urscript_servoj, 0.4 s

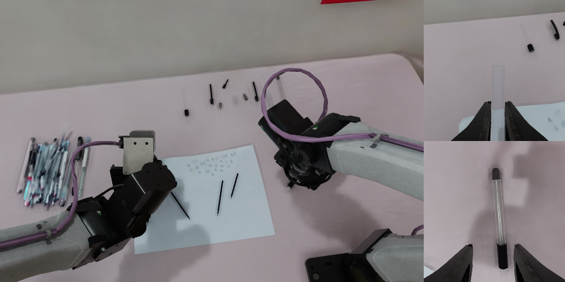R joints 30 83 41 -44 19 79, 225 -246 59, 23 -25 -94, -77 -64 -2, 33. L joints -58 87 31 13 -42 -32, 274 83 104, 85 -11 -51, -13 -99 0, 11. Camera 2 -5 709, 43 -7 -90, -13 -99 2
servoj([0.5151, 1.4421, 0.7116, -0.7608, 0.3376, 1.3841]) # right
rq_move(161) # right
servoj([-1.0087, 1.5185, 0.5390, 0.2211, -0.7248, -0.5566]) # left
rq_move(224) # left

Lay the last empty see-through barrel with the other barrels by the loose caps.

servoj([0.5185, 1.4428, 0.6964, -0.7597, 0.3420, 1.3775]) # right
rq_move(159) # right
servoj([-0.9795, 1.5067, 0.5723, 0.2047, -0.7346, -0.5332]) # left
rq_move(255) # left
